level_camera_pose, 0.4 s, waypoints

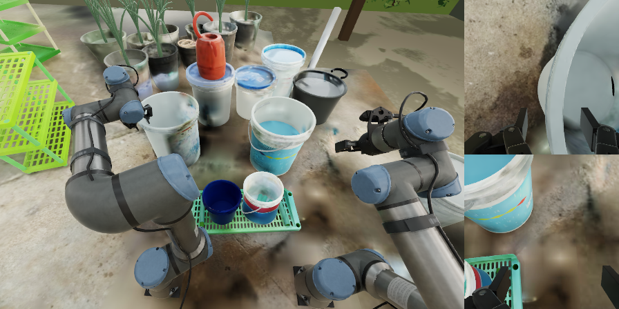R 444 533 473, 3 86 50, 100 0 -5, 88. L -413 640 711, -10 96 27, 71 -12 69, 55. Camera 976, 2 77 64, 100 -3 0
R611633368503586550600500495088 L397660428490596527571488569055

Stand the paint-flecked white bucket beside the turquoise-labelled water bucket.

L397661428490596527572488569054
